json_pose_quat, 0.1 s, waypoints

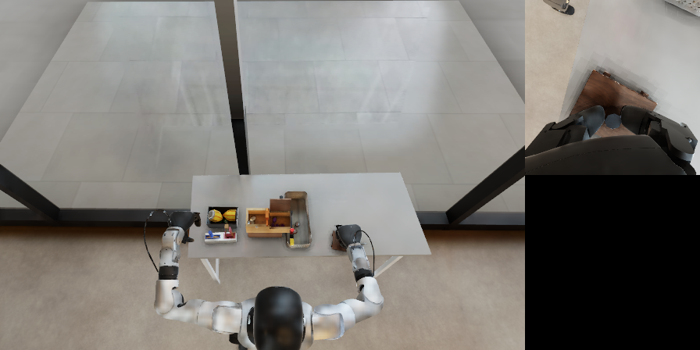R 343 -267 26, 4 8 -100, 93 37 7, 15, tips -19 88 122, -17 111 114, -53 60 56. L 296 306 168, -5 -18 -98, 97 -22 -1, 47, tips 4 54 129, 5 110 133, 42 40 59. Camera -97 22 1204, 53 4 -85, 5 -100 -1
{"right": {"position": [0.343, -0.267, 0.026], "rotation": [0.005, -0.559, -0.828, -0.045], "gripper": 0.015, "thumb": [-0.019, 0.088, 0.122], "index": [-0.017, 0.111, 0.114], "middle": [-0.053, 0.060, 0.056]}, "left": {"position": [0.296, 0.306, 0.168], "rotation": [0.054, 0.779, 0.621, -0.074], "gripper": 0.047, "thumb": [0.004, 0.054, 0.129], "index": [0.005, 0.110, 0.133], "middle": [0.042, 0.040, 0.059]}}

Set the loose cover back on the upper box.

{"right": {"position": [0.342, -0.265, 0.046], "rotation": [0.012, -0.559, -0.828, -0.041], "gripper": 0.000}, "left": {"position": [0.296, 0.307, 0.169], "rotation": [0.054, 0.778, 0.622, -0.074], "gripper": 0.053, "middle": [0.042, 0.040, 0.058]}}
